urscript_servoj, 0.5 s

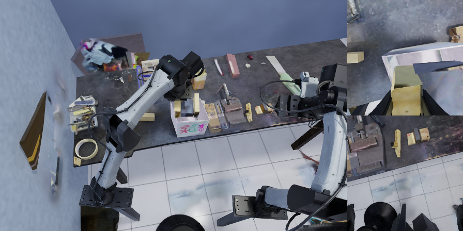R joints -13 77 99 -85 -7 -10, 275 -350 311, 48 3 -88, 0 -100 -3, 98. L joints -40 125 139 -90 -11 -41, 365 42 219, 30 -1 -96, 3 -100 2, 25. Camera -142 26 927, 51 3 -86, 7 -100 0
servoj([-0.2204, 1.3408, 1.7338, -1.4770, -0.1255, -0.1781]) # right
rq_move(0) # right
servoj([-0.7037, 2.1823, 2.4279, -1.5775, -0.1901, -0.7123]) # left
rq_move(190) # left

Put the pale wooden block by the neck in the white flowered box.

servoj([-0.7365, 2.2110, 2.4949, -1.5942, -0.2313, -0.8076]) # left
rq_move(255) # left
